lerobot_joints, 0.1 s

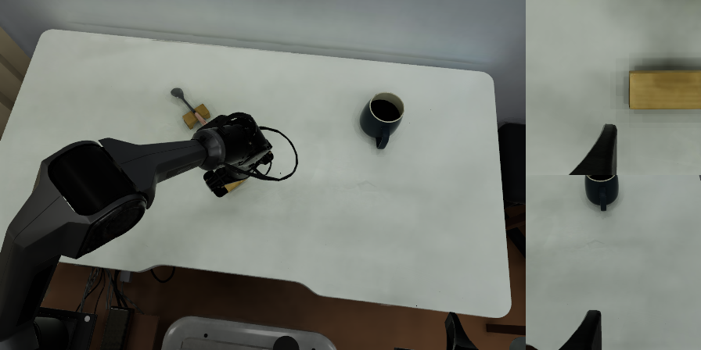R joints 2 1 -26 -4 70 2, 91 -314 343, 76 -2 -65, -3 -100 1, 100. L joints -39 137 -89 16 48 -97, 347 55 79, 11 13 -99, 70 -71 -2, 87. Camera 81 -30 848, 33 4 -94, 12 -99 0
{"right_j1.pos": 2.1, "right_j2.pos": 1.4, "right_j3.pos": -25.8, "right_j4.pos": -4.2, "right_j5.pos": 70.3, "right_j6.pos": 2.5, "right_grip.pos": 100, "left_j1.pos": -39.1, "left_j2.pos": 136.7, "left_j3.pos": -89.0, "left_j4.pos": 16.5, "left_j5.pos": 48.3, "left_j6.pos": -96.7, "left_grip.pos": 87}

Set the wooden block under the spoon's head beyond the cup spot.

{"right_j1.pos": 2.1, "right_j2.pos": 1.4, "right_j3.pos": -25.8, "right_j4.pos": -4.2, "right_j5.pos": 70.3, "right_j6.pos": 2.5, "right_grip.pos": 100, "left_j1.pos": -38.5, "left_j2.pos": 140.0, "left_j3.pos": -89.1, "left_j4.pos": 17.6, "left_j5.pos": 45.4, "left_j6.pos": -97.4, "left_grip.pos": 86}
